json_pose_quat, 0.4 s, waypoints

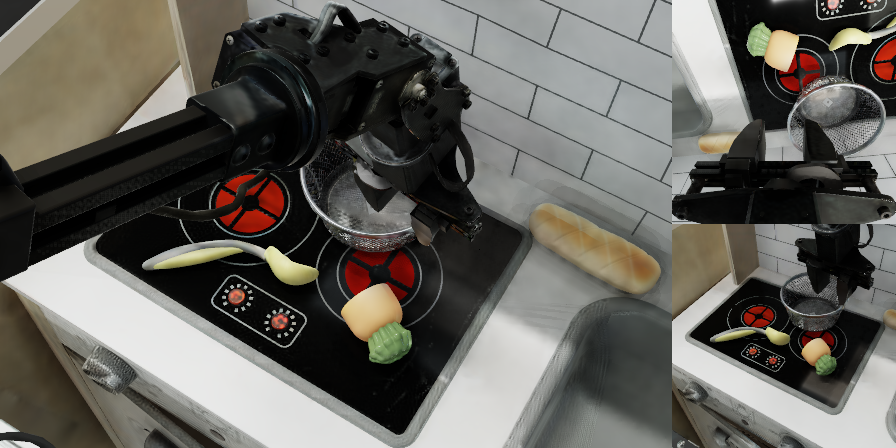R 299 -55 120, 21 -5 -98, 18 98 -1, 30. Camera 21 -168 606, 43 26 -86, 51 -86 0
{"arm": {"position": [0.299, -0.055, 0.120], "rotation": [0.106, 0.088, 0.990, -0.015], "gripper": 0.030}}

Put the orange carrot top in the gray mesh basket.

{"arm": {"position": [0.279, -0.060, 0.095], "rotation": [0.101, -0.134, 0.986, 0.017], "gripper": 0.056}}
